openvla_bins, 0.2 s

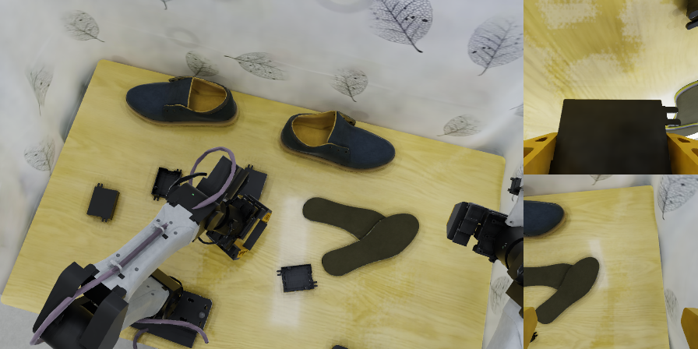R 360 82 743, 15 -18 97, 94 32 -9, 94. L -17 119 993, 49 34 80, 57 -82 0, 64. Camera 1051, 0 -29 -96

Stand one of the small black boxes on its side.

128 128 128 128 128 128 255 132 126 129 153 122 142 64
